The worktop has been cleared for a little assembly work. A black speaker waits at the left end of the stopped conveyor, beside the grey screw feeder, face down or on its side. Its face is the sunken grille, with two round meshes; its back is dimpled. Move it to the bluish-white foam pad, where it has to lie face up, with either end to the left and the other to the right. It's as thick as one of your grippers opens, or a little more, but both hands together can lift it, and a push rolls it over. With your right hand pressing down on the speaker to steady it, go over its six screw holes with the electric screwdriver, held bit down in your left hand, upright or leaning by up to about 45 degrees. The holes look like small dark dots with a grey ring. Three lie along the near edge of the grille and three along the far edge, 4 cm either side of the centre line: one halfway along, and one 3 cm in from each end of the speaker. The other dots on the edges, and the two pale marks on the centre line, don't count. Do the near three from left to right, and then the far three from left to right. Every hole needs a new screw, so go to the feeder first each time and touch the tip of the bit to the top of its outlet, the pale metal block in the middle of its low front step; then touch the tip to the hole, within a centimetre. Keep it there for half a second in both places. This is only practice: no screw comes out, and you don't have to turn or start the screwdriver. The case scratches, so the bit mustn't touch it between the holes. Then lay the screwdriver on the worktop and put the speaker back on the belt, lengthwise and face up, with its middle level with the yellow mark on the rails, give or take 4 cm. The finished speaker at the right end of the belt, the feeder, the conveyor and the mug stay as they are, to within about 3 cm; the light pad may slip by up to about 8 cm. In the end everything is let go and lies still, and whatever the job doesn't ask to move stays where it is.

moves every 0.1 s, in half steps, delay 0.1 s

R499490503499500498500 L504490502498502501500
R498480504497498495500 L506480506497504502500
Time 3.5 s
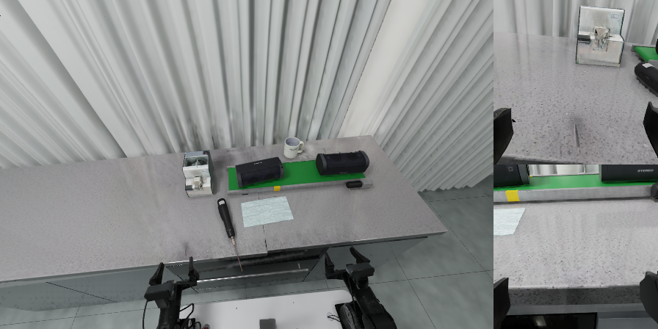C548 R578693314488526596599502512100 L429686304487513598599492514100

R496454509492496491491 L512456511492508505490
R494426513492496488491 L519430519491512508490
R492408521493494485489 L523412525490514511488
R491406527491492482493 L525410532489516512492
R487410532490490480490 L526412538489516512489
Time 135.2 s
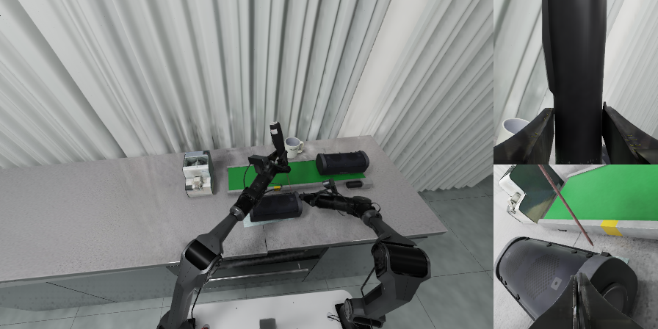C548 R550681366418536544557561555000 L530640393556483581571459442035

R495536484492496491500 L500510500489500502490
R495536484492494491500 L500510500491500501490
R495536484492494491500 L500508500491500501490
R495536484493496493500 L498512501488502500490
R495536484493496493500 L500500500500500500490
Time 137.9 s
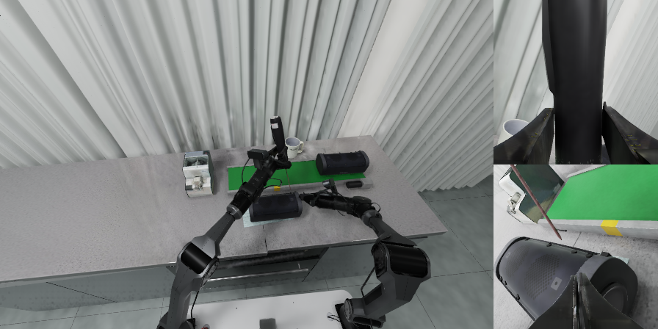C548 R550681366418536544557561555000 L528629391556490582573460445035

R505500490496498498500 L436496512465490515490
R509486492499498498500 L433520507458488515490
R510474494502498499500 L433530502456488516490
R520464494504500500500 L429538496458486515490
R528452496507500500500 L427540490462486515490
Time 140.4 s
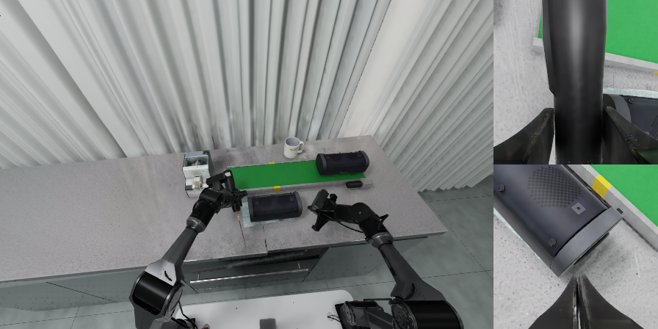C548 R556679350454573551558481579000 L478676360518583553593468517035

R518486521515506490500 L435600442461484517490
R518486521513506491500 L434600440460484519490
R518486521513506491500 L435600439460484519490
R515486519513506494500 L440596443461486517490
R510488515511506495500 L451584453466488517490
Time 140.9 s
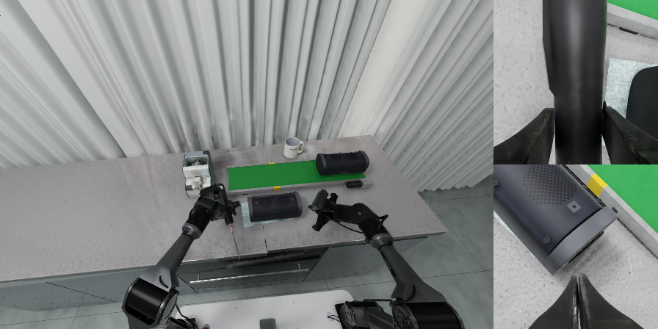C548 R557679351457572554559477578000 L471685352512589544593475526035

R506492510508504497500 L459582462469490515490
R503496505 L463582469473490513490
L465582470473492513490
L468578475475492513490
L471574481477494512490
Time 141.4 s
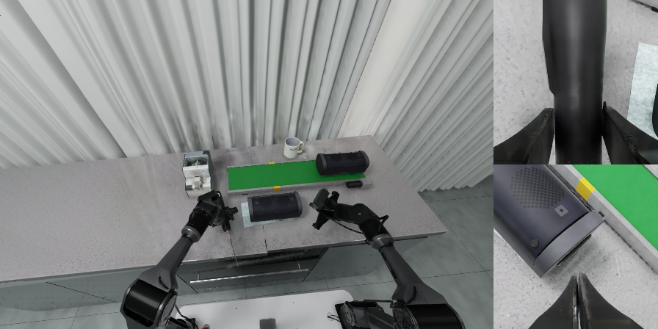C548 R558678353459571557559473576000 L468691348509592539593478530035

L474574481477494512490
L474576481477494512490
L473574479477494512490
L473576479475494513490
L474578478475496513490
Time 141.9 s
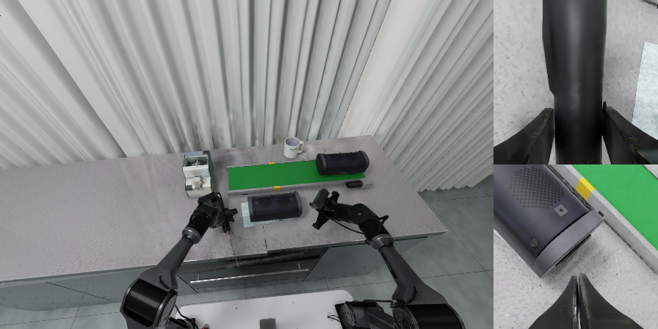C548 R558678353459571558560473576000 L468693348509591540592477531035

L474574478475496513524
L473570477475496513524
L473566477475496513520
L471572469469494515500
L471578466466494514500
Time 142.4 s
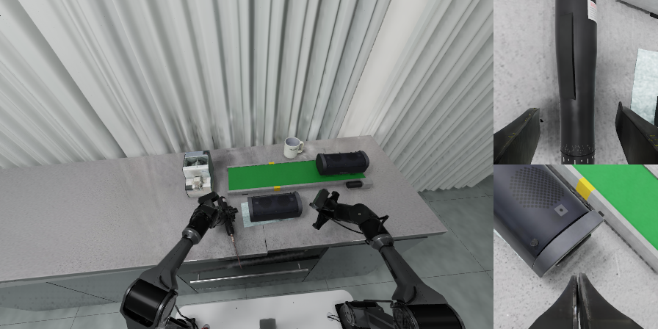C548 R558678353459571558560473576000 L468693350510589544592475529057

L470578464466494514500
L471574466468494513500
L477560467474494512500
L483540473481496507500
L490524480487498506500
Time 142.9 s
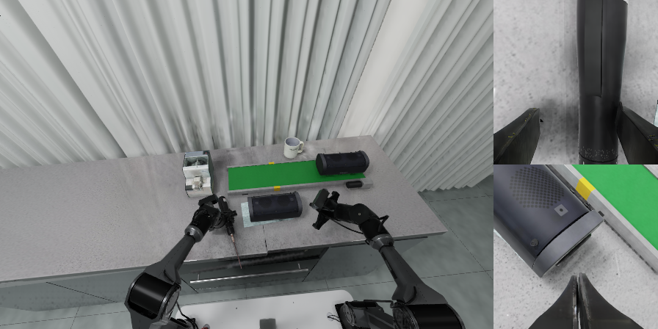C548 R558678353459571558560473576000 L466699348506593536593481533057

L489524483487500506500
L488524481487500506500
L490524480487500506500
L490522485489500505500
L490522485489500505500
L490512485489500505500
L490502485489500505500
L492480484492502505500
L496458486493504504500
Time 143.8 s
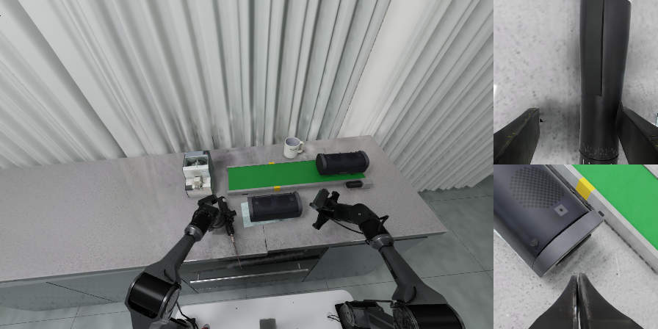C548 R558678353459571558560473576000 L465699347505594534592483535057

L506446494503512505500
L515438502513520506500
L525438510525530506489
L534440512531540508489
L539442513534544509488
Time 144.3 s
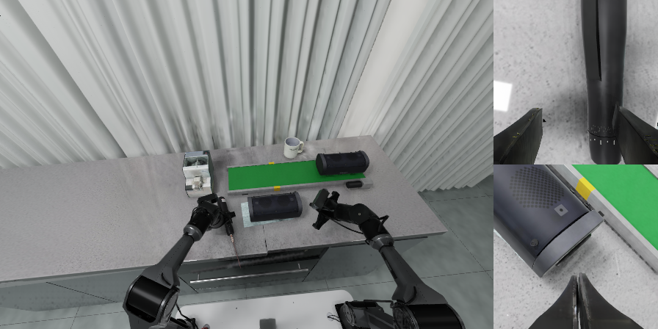C548 R558678353459571558560473576000 L464694344501595532596490526050

L542448514534546509493
L542450514535546511490
L544448513537546510493
L544444510539546509491
L546442509539546509494
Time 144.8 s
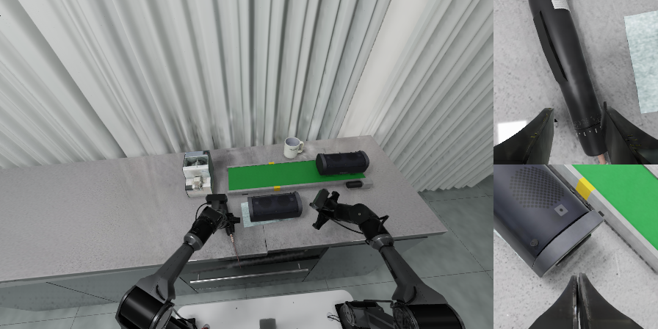C548 R558678353459571558560473576000 L469689344504589545600497497034

L549442509539546509490
L550440508539546509493
L553438504539546509490
L554438503540546508493
L555436501540546508490
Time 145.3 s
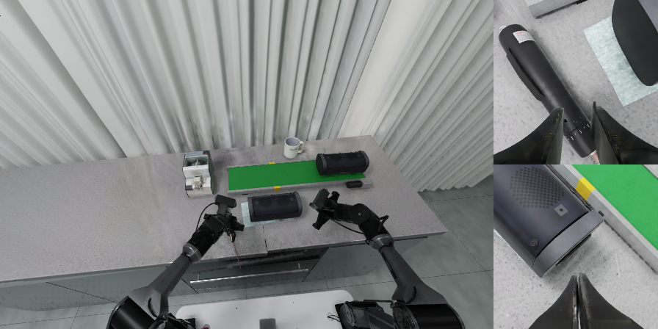C548 R558678353459571558560473576000 L476683343511582557595509469018

L557434500540546508494
L557434497542546506494
L558432494542548506500
L555442501541542505492
L555452508537538502494
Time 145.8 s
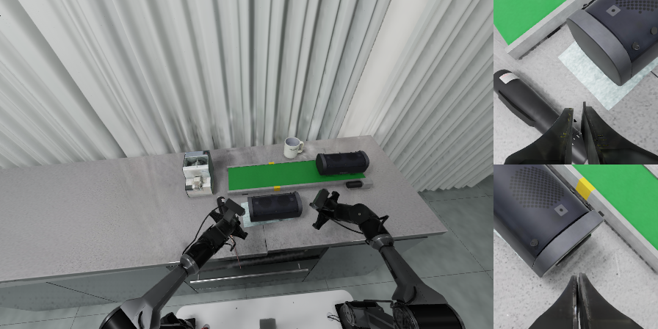C548 R558678353459571558560473576000 L483678341521572566579527445000

L545466519529528498500
L538474526523520495500
L532478527519514493500
L529482527513510491500
L526480526513508491500
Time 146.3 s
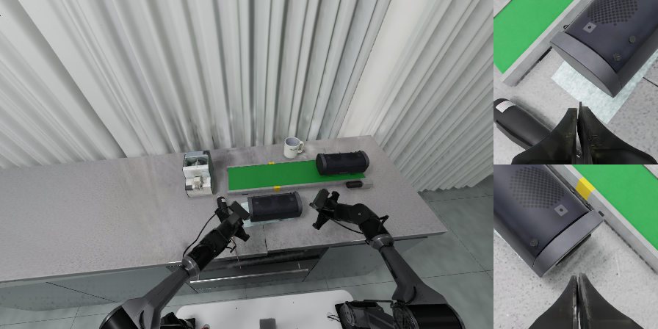C548 R558678353459571558560473576000 L486679343526568569573533440000

L526476522513508491500
L526474522514508489500
L525474524514508489500
L524474523514508489500
L525472517512506490500
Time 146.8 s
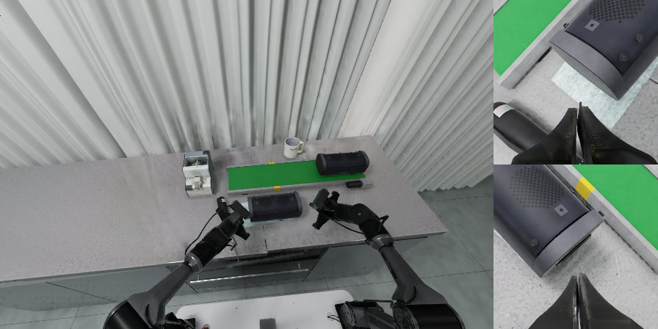C548 R558678353459571558560473576000 L487681345526568569572534440000

L526468514512506490500
L525466513513506487500
L524464511514506489500
L524464511514506489500
L524464511513506487500
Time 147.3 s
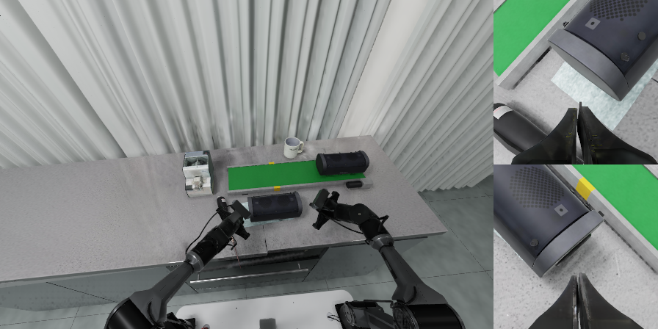C548 R558678353459571558560473576000 L487682346526568569572534440000

L521468510511506491500
L516474506507504493500
L509480504506502494500
L507486503
L503490501
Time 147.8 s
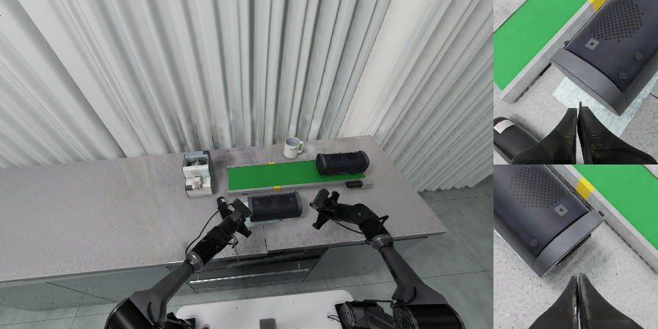C548 R558678353459571558560473576000 L489679347530563571572534439000

L502492499
L500494500
L500496500
hold
hold
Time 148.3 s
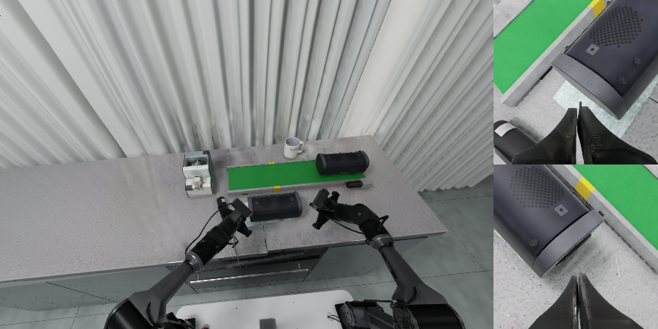C548 R558678353459571558560473576000 L490678347531562572572534440000

hold
R498508508 L502508506
R495516515 L501514513
R489532531 L505532530
R484550546 L507550545
R481558552 L509560551
R483556548497498502500 L508556550
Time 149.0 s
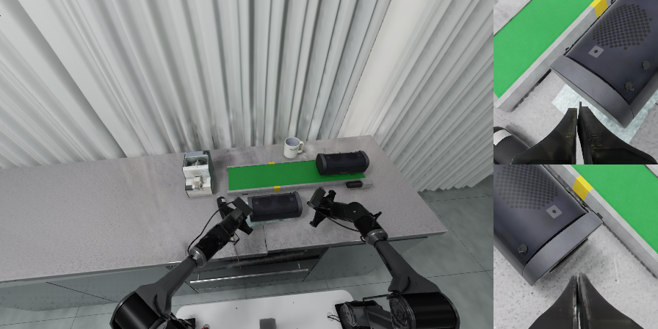C548 R557682358459571558559472576000 L491682352531562572572533440000

R485538533 L505538535
R489526524 L502528525
R488518522 L501526521
R485512517 L505522518
R481508515 L507520515
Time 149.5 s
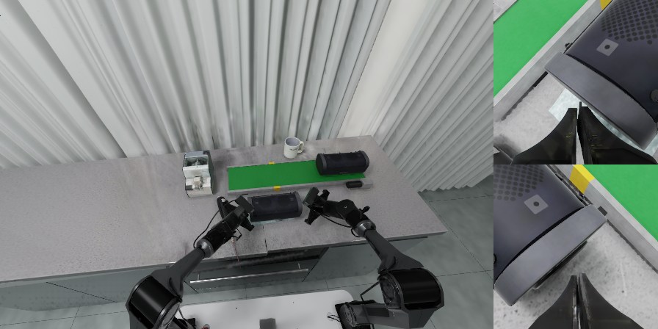C548 R555692364459572557559473576000 L492690358531562572572534439000

R478498510 L511510510
R477492505 L515502505
R481490503 L509500504
R485488502500500504500 L513496501502502499500
R489486502 L518492498
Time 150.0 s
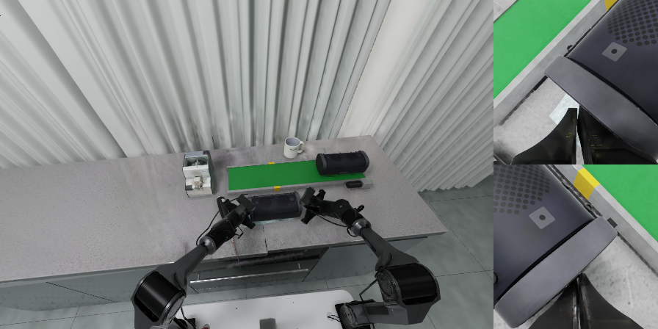C548 R553692365459571557559473576000 L493690360530562572573534441000

R487484501502498503500 L519488497503504498500
R487484501 L519486497503504498500
R487482501502496503500 L522484498505506497500
R486480500503496505500 L524482497504506495500
R486482500503496505500 L524482497504506495500
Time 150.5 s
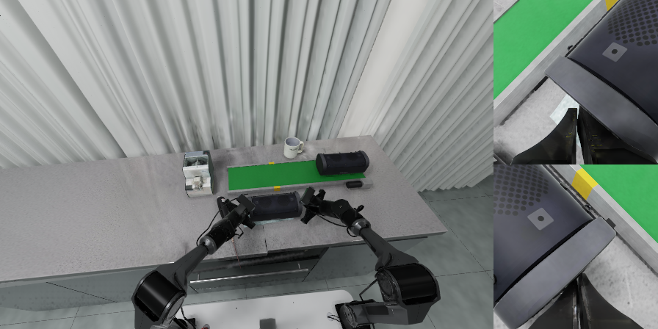C548 R553692365459571557559473576000 L493690360530562573573534441000

R486482500503496505500 L524482497504506495500
R486482500502498506500 L524482497505506497500
R486482500 L524482497505506497500
R486482500500498504500 L524482497505506497500
R486484500 L522482498504506495500
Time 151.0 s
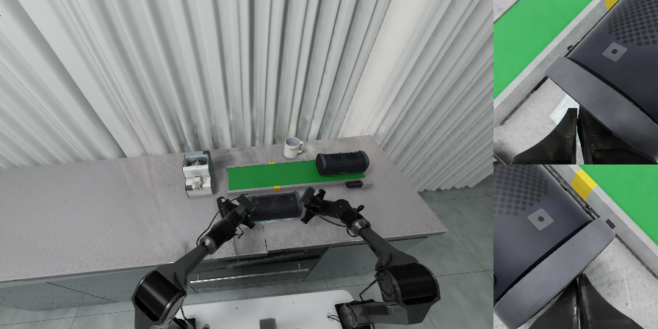C548 R553692365459571558559472576000 L493690360530562573573534441000

R487484499 L522484498504506495500
R487486499 L521484499504506495500
R488490496 L519486497504506495500
R487492494 L518486498504504495500
R487492494 L518486498504504495500
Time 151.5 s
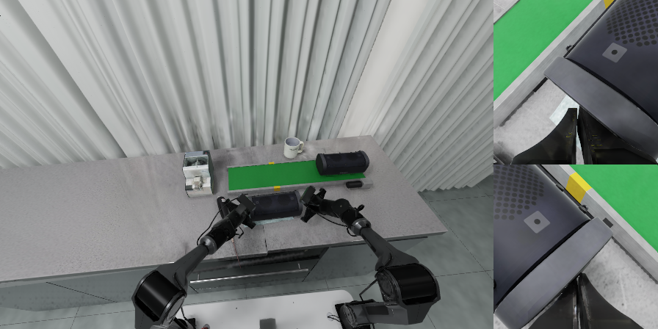C548 R553691366460570559561472575000 L493690360530562573573534441000

R486492492499494503500 L518486495504506495500
R485492491498492504500 L520486494504506495500
R480490487496490505500 L522482493504508495500
R475490483494490506500 L522480490504508495500
R473478484494490506500 L523468492503508493500
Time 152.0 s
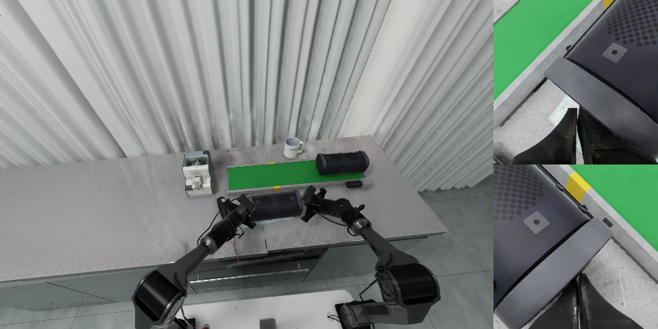C548 R553691366459570558561473575000 L493690360530562573573534440000

R473466487497490507500 L522454493505508492500
R473450491497490507500 L522438498506508491500
R472438494500492507500 L522420505508506490500
R473434498500492507500 L521410515511504488500
R472434501502492506500 L521406522513502487500
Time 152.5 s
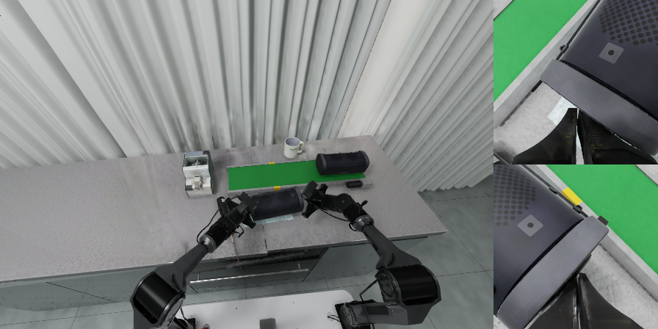C548 R553684368458569559561473575000 L494687359530565569571533438000

R473444513500492507500 L521414534513502487500
R472452523500492507500 L522420543513502487500
R470466538500492507500 L527434557513504487500
R469476548499492506500 L530446566514504489500
R467482556502492506500 L533452574514504489500
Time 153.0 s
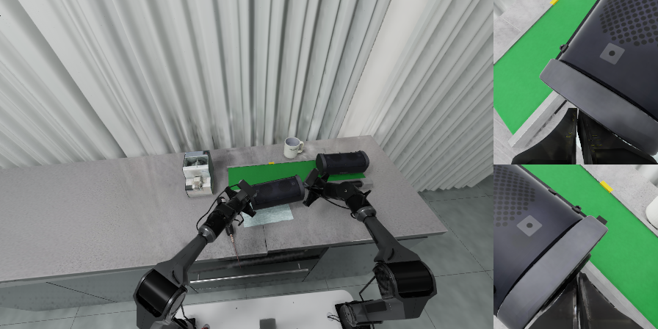C548 R554673378457566562561471574000 L494677369531563571572534439000

R465480560504492507500 L535452577516504488500
R461478562504492507500 L535450577517504487500
R459474562507490507500 L537446576517506487500
R456470561507490507500 L540442574517506487500
R455468560510490508500 L541440571516506485500
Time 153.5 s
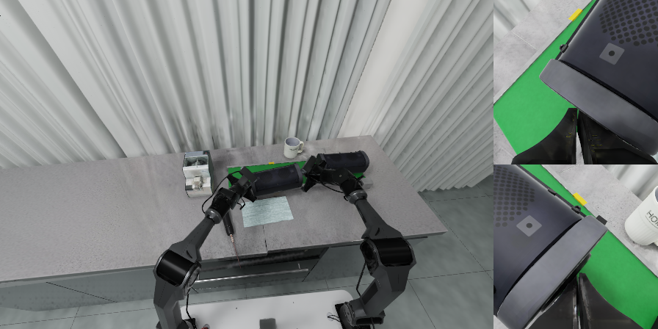C548 R555673395458564564562468572000 L496677387532561573571536439000

R450464560510490508500 L543438567516506485500
R448462559510490508500 L545434566516506485500
R445464552508490509500 L547438555516506485500
R443468541505488508500 L550440544514506484500
R441478519503488508500 L549448521511508484500
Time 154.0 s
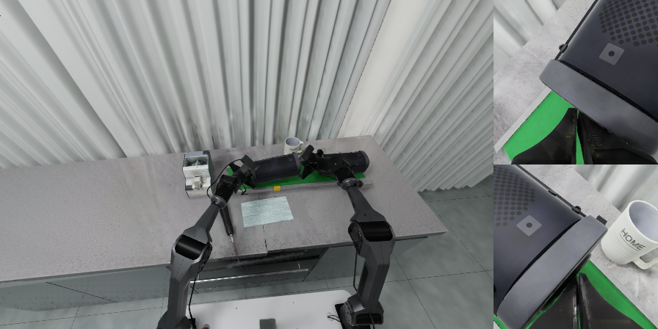C548 R556673410457561566562466571000 L497679403532559575571538440000

R441482500502488506500 L547454503509508485500
R439486487502488506500 L547456489508508486500
R440484481502488506500 L546454483508506486500
R439484479502488506500 L545460481506506487500
R438490478500488504500 L544470479504506488500
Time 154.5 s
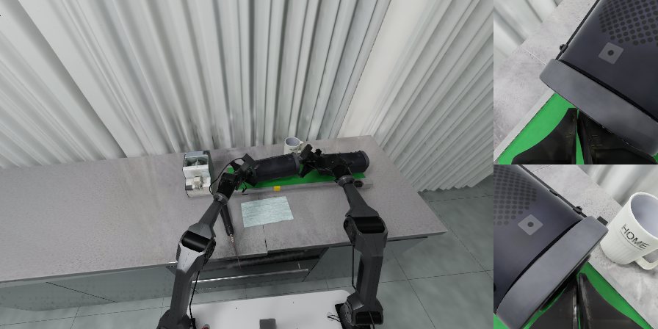C548 R556678414457563565561467572000 L497683407532560574571537440000

R447494479500490504500 L536480482504506491500
R452498481501490502500 L530486483502504492500
R465494487503494501500 L516492485500502493500
R477486493506496498500 L502498489498500497500
R485480495506498498500 L495500492
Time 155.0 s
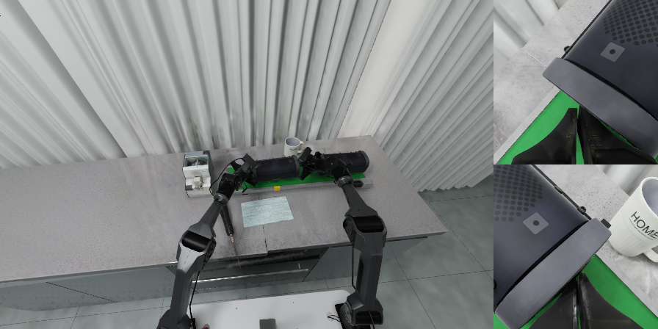C548 R557683414458566562561469573000 L498683408532558575571538441000

R492476498508500497500 L486502492494498499500
R492476498508500497500 L484504494
R497480499508500497500 L479504497497496499500
R502484499506500498500 L477504501
R504486500 L474504500
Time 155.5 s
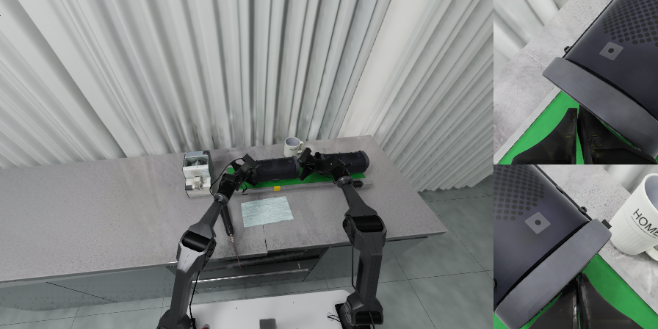C548 R557684414458566562560469573000 L498683408532558575571538441000

R507490500503500498500 L471504502498496501500
R511494502 L466504503
R513496501 L464502504
R514496500501500497500 L463502505500496500500
R515494502 L464500504
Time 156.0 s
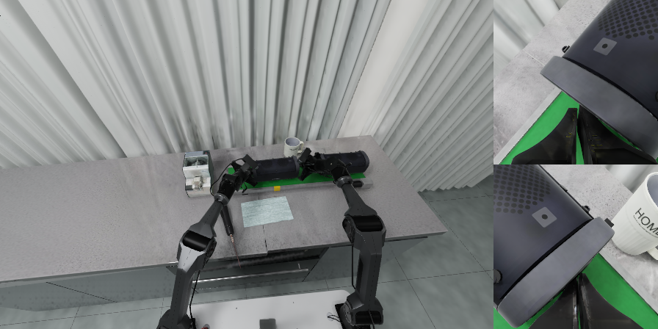C548 R557685414458567561560469574000 L498684409532557576570540440000

R515490502 L466500503
R517488501 L467500500496494498500
R517488501505504497500 L467498500496494498500
R515486502505504497500 L467498500496494498500
R515486502505504497500 L467498500496494498500
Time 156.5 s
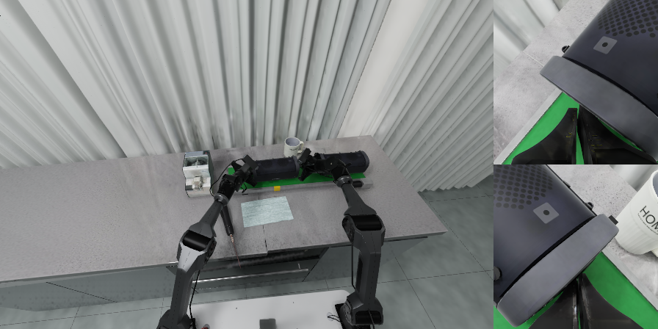C548 R557686414457567560559470575000 L497685409532557576570540440000

R515486502505504497500 L471494499498494497500
R513488501506502498500 L480488498
R509488504506502498500 L492486498
R509486504 L499488498
R507488503 L500496500
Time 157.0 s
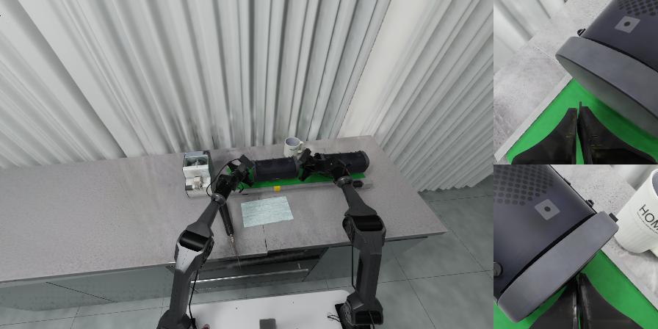C548 R558685414458567561558468575000 L493684409531557576572539442000

R506494501
R504498502
hold
hold
hold
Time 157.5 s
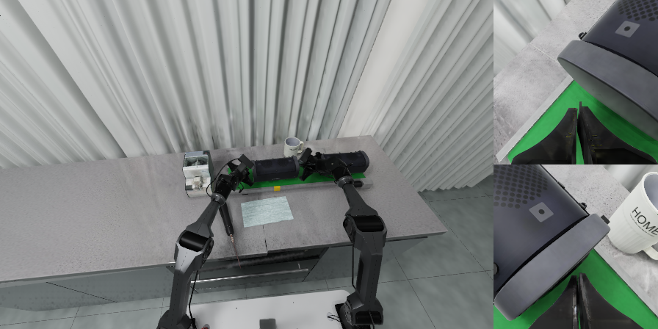C548 R558684414458566562559468574000 L493684409531557576572539442000

hold
R501496494 L500496493
R501490487 L500490486
R504474469 L502474470
R505460456 L504456457
R506450446 L504444447
R506448442 L507442441
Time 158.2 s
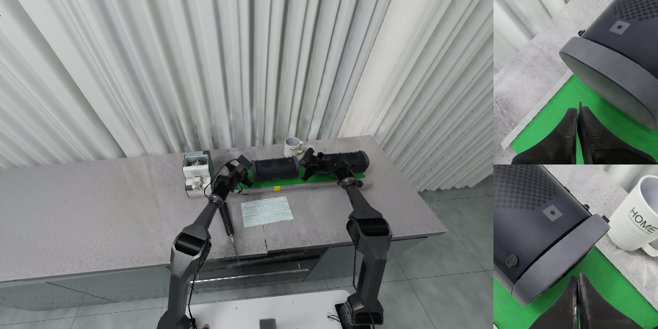C548 R559678409459566563560467573000 L492679403530557576573538443000

R506454439497500499514 L511446439501502502514
R505460437494498499509 L511454439498502501509
R506464439493498500524 L510460441497502502524
R507470441493500500517 L508468442495502503518
R508474442493500500532 L508472442493502504533
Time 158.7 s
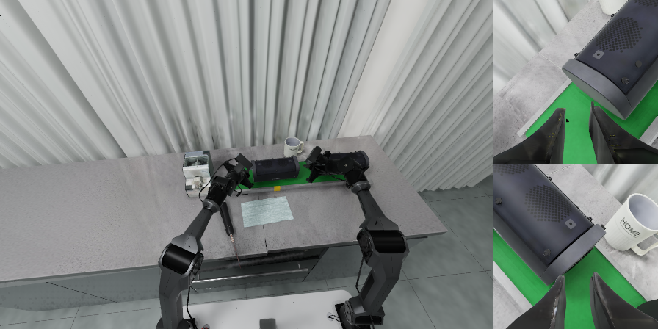C548 R560666398458564564559466573022 L492666393531555578573538443022

R508476445492500498524 L508476445494502506524
R508478445492500498535 L508478445494502506535
R506480446492500498524 L508478445494500506524
R508482450490500499531 L506482449493500504532
R509486454490500499521 L506484454493500504521
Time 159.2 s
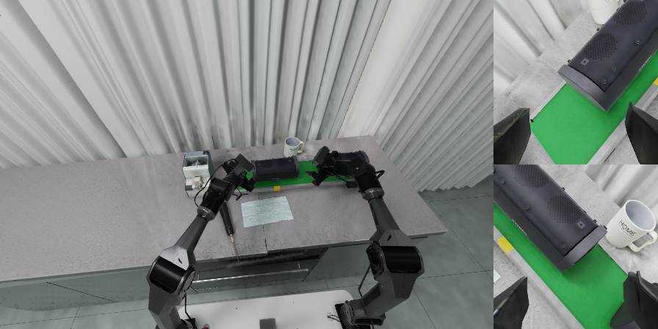C548 R562655387458564564559465573078 L493656382532555577573538443077

R507498467490500499516 L505496466494500506517
R505508478491502501507 L507508477493500507508
R505520492491502501500 L505520490493500507500
R503528501490502499500 L503528498493500507500
R503530505490502499500 L503528501494500506500
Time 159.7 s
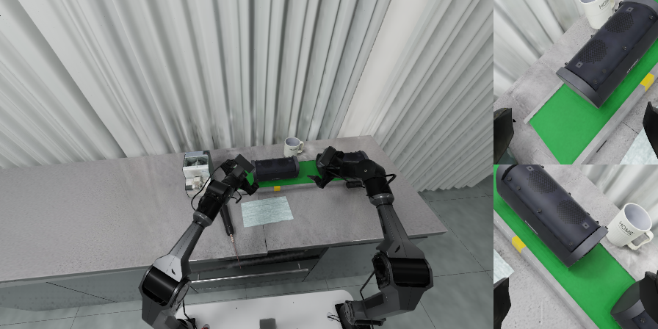C548 R562650380458564565559465573099 L494650376532554577573538443099

R503530505490500499500 L504528502494500506500
R502528506490500499500 L504526502494500506500
R502528506493500500500 L505524504494500506500
R502526506493502500500 L505524504494500506500
R502522506 L505522504496500505500
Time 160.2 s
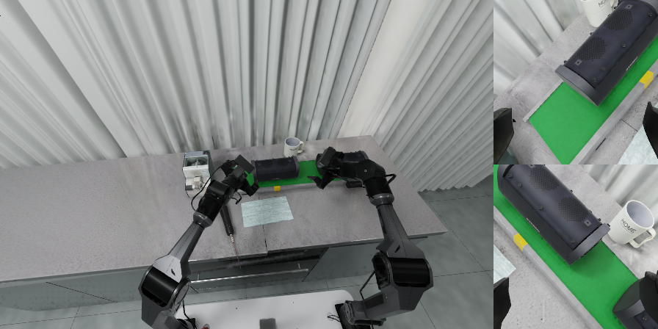C548 R563651380458565563559466573099 L494651376532556577573538443099

R502516506 L502514503
R500508504 L501504502
hold
hold
hold
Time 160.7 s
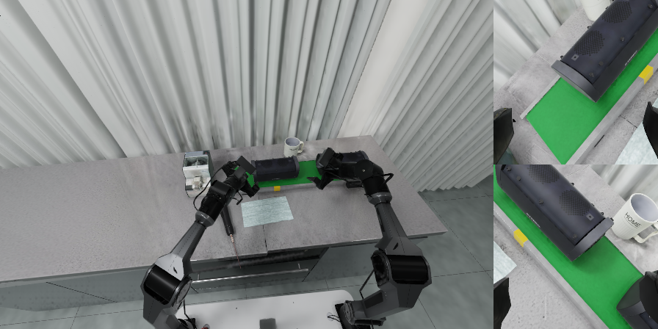C548 R563653381459567562560468574099 L494653376531557576572539442099

hold
hold
hold
hold
hold
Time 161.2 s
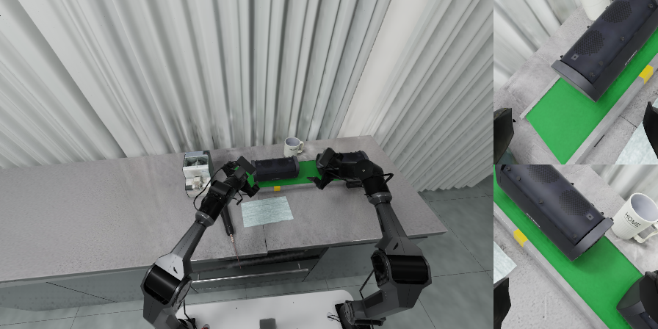C548 R563653381459567562560468574099 L494653376531557576572539442099

hold
hold
hold
hold
hold
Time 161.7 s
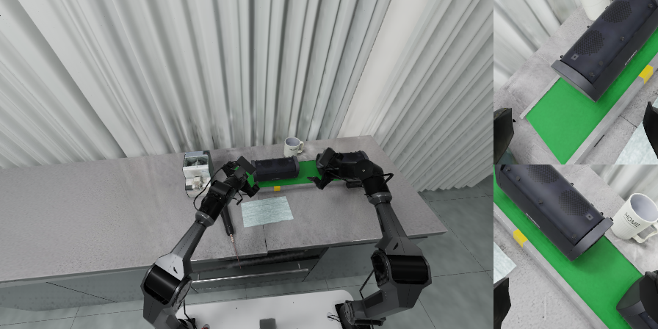C548 R563653381459567562560468574099 L494653376531557576572539442099

done
